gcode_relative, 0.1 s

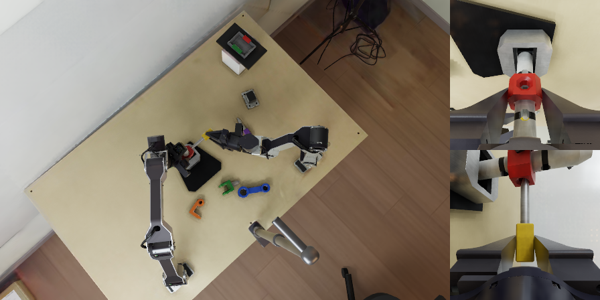R 326 -98 107, 84 49 -22, 25 0 97, 22. L 333 24 109, -1 -50 -87, 100 -1 0, 42. Camera 44 72 1495, 14 -13 -98, -66 -75 0

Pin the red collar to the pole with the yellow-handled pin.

T1 G91 G1 X-0.1 Y2.1 Z-0.1 A0.0 B0.0 C0.0 S7.1
T2 G91 G1 X0.0 Y0.0 Z0.0 A0.0 B0.0 C0.0 S27.2
